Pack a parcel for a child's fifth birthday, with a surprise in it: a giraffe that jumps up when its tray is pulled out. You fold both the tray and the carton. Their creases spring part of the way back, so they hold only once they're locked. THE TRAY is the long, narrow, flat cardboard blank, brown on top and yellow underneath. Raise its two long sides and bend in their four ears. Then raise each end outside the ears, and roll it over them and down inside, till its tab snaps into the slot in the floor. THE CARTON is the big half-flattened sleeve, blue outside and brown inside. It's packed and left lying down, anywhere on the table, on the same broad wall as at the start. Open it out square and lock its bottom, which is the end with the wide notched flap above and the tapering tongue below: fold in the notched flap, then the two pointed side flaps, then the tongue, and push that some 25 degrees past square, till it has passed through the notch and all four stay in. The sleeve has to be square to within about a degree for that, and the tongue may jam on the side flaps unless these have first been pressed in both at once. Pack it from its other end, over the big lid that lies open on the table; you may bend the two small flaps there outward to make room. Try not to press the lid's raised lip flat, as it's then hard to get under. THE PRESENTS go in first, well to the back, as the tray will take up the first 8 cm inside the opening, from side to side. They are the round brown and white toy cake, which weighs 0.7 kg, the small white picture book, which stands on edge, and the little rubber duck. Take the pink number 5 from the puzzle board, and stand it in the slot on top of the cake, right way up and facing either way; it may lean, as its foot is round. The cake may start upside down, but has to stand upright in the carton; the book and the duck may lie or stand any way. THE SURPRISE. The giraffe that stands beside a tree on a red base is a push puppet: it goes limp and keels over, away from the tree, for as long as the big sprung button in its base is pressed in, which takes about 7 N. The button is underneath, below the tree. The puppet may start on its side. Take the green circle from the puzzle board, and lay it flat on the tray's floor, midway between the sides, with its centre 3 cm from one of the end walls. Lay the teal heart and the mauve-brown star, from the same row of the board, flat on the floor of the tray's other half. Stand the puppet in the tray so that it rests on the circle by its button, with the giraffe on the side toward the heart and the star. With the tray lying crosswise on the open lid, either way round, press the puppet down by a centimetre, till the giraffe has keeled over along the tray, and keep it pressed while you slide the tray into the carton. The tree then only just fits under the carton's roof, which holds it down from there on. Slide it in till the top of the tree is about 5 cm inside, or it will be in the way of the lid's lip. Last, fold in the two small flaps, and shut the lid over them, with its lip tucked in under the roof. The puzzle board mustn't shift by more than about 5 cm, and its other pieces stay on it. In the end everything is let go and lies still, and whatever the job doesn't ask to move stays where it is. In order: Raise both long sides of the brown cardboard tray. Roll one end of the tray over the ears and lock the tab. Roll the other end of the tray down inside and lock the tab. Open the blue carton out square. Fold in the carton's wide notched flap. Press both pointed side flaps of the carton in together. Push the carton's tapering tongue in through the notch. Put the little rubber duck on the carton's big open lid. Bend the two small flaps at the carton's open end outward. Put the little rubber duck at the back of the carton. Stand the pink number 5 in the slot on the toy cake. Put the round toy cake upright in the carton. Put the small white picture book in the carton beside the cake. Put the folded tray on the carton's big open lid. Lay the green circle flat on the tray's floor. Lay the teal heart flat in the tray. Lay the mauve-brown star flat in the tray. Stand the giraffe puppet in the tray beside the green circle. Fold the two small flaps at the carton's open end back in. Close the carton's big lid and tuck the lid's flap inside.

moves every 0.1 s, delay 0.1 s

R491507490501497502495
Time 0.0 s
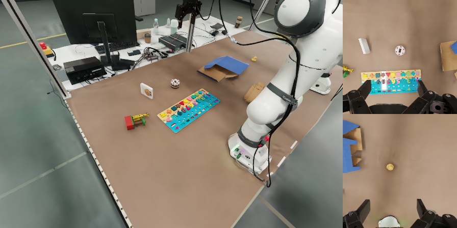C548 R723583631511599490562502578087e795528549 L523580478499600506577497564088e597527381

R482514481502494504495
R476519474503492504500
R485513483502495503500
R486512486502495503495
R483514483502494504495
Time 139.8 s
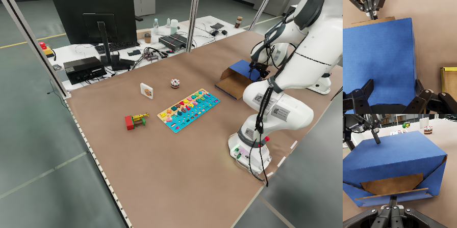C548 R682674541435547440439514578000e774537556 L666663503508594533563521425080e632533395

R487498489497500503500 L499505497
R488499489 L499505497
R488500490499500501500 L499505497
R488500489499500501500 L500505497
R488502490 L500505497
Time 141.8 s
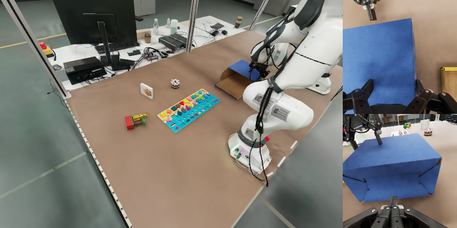C548 R687671546438553442436508576000e778534553 L666663503508594533563521425080e632533395

R513495509506498498500 L500505497
R510495508505498499500 L500505497
R509495506504499499500 L500505497
R507496505503499499500 L500505497
R507497504503499499500 L500505497
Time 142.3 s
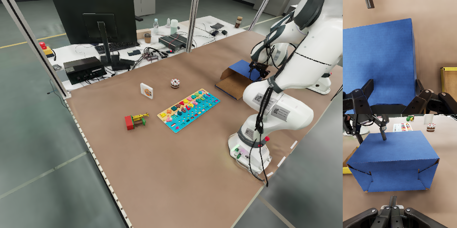C548 R692669550441559445434503575000e784531549 L666663503508594533563521425080e632533395

R506496504503499499500 L500505497
R506496505503499499500 L500505497
R507497505 L500505497
R505498503 L500505497
R503499500 L500505497
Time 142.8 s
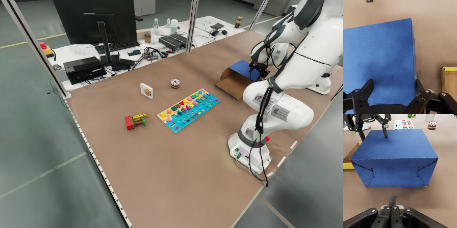C548 R694667552442561446433501574000e786529547 L666663503508594533563521425080e632533395

L500505497
L500505497
L500505497
L500505497
L500505497
L500505497
L500505497
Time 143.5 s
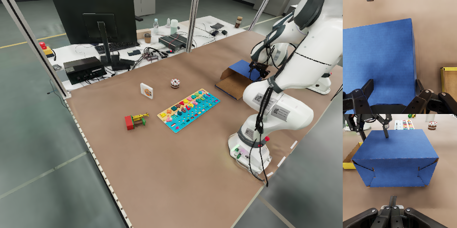C548 R694667552442561446432501574000e787529547 L666663503508594533563521425080e632533395

L500505497
L500505497
L500505497
L500505497
L500505497
R507501522506500494514 L501497495
R515502543512500487512 L502489493
R518499554515499484523 L487476485
R519500549513499484513 L471465481
R520505549513500483525 L453470485500500497500
